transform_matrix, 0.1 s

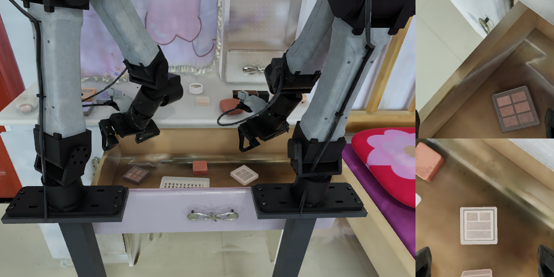R 238 -171 -24, 33 27 -91, 61 -80 -2, 86. L 237 179 -22, 21 50 -84, 68 -69 -24, 98. Camera -411 -3 413, 84 -5 -55, -5 -100 3
right matrix: 0.725 0.606 0.326 0.238 0.543 -0.795 0.269 -0.171 0.423 -0.018 -0.906 -0.024; gripper: 0.086
left matrix: 0.701 0.683 0.205 0.237 0.525 -0.689 0.500 0.179 0.483 -0.242 -0.842 -0.022; gripper: 0.098

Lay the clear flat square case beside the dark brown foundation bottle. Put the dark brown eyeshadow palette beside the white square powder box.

right matrix: 0.702 0.600 0.384 0.241 0.523 -0.800 0.294 -0.167 0.484 -0.006 -0.875 -0.040
left matrix: 0.565 0.782 0.264 0.238 0.590 -0.606 0.533 0.165 0.577 -0.146 -0.804 -0.044
